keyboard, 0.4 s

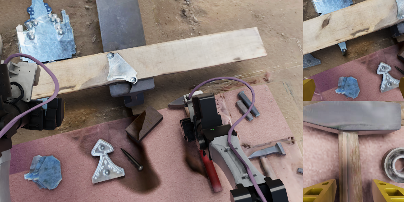R 128 1046 273, -11 91 40, 96 -1 28, 40. L -261 771 243, 5 89 46, 100 -1 -9, 94. Camera 1063, 0 95 31, 100 0 0

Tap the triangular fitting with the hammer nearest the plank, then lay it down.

R> f6 w1
